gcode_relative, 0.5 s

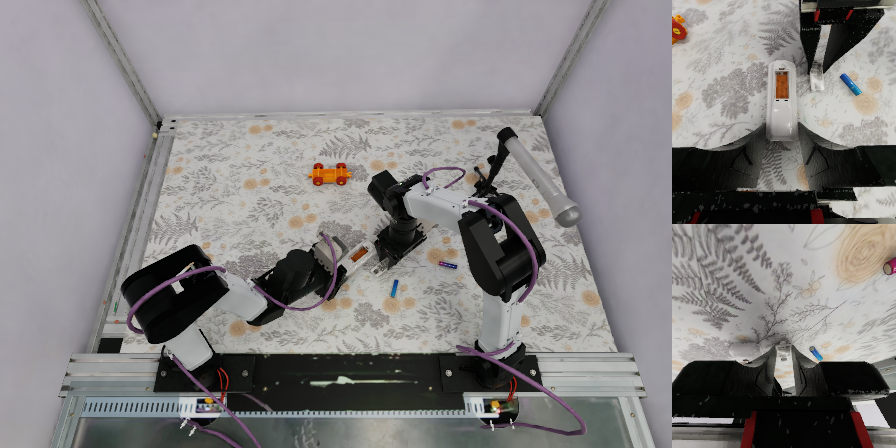R 261 -104 16, -2 -3 -100, -76 -65 3, 23. L 235 17 19, 59 -67 -44, -75 -66 1, 46. Camera -179 -5 954, 50 3 -86, 0 -100 -3

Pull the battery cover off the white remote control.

T1 G91 G1 X0.0 Y0.5 Z0.4 A0.1 B-0.1 C0.0 S18.8
T2 G91 G1 X0.0 Y0.0 Z0.0 A0.0 B0.0 C0.0 S1.1
